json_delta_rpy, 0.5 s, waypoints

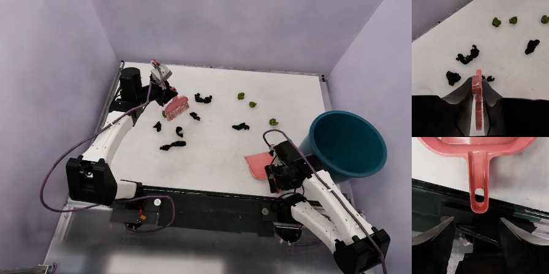R 83 -259 84, 13 4 -99, 28 -96 0, 54. L 382 178 260, 67 -68 -29, -71 -70 -1, 8. Camera -161 19 947, 46 3 -89, 8 -100 1

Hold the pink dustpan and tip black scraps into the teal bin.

{"right": {"position": {"x": 8.8, "y": 1.6, "z": -32.8}, "rotation": {"roll": 1.0, "pitch": -1.9, "yaw": 0.9}}, "left": {"position": {"x": 0.0, "y": 0.2, "z": -0.2}, "rotation": {"roll": 0.1, "pitch": 0.0, "yaw": 0.1}, "grip": 0.02}}
